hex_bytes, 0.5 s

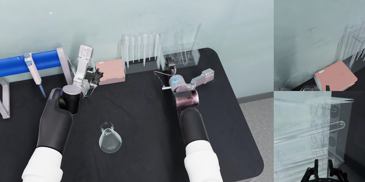R 130 1032 703, -14 43 89, 9 90 -42, 23. L -173 992 640, 15 56 81, 97 9 -24, 28. Camera 1103, 0 88 48, 100 0 0

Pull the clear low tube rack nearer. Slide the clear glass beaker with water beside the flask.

7FB7F686E7FF80A852AEC7FF7FE833800800800987
